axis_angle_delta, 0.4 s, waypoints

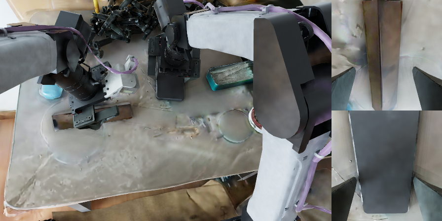R 434 -169 17, 39 -10 -92, -24 -97 0, 87. L 353 48 30, -1 -41 -91, -100 0 1, 87. Camera 60 1 563, 43 -21 -88, -23 -97 12

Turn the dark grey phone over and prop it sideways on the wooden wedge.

right position: 0.0 0.0 0.0; gripper: 6.0
left position: -0.1 0.0 2.5; rotation: -0.57 0.75 0.34 0.9; gripper: 8.7
